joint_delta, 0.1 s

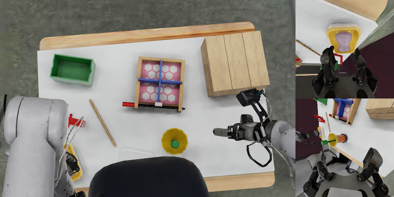R joints -120 -32 105 -119 -1 -4 56, 279 -254 190, 26 63 -73, 22 -77 -60, 120. L joints -11 -98 93 -123 69 17 -42, 201 272 64, 24 8 -97, -32 95 0, 61. Camera 186 -9 1345, 17 -1 -99, -8 -100 0

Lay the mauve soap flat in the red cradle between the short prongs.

R500500500500500500500501 L511503500514500498501499
